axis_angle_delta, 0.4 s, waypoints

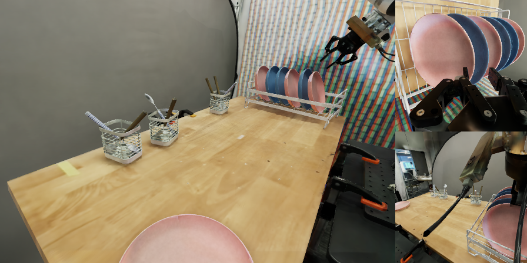R 392 -431 259, 62 -4 -79, 78 -6 62, 37. Camera 230 630 319, 59 -69 -42, -75 -66 3

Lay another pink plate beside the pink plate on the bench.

position: 3.4 -0.1 -4.4; rotation: 0.11 0.92 0.39 0.9; gripper: 3.6
